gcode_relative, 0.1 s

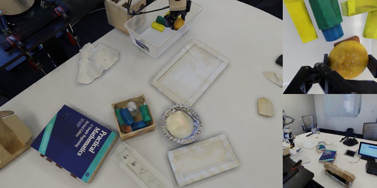R 478 500 39, 4 20 -98, 16 97 20, 69. Camera 825 -151 684, -30 33 -89, 74 67 0

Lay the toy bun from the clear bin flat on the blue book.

G91 G1 X-0.2 Y-3.9 Z18.7 A0.0 B0.0 C0.0 S29.2
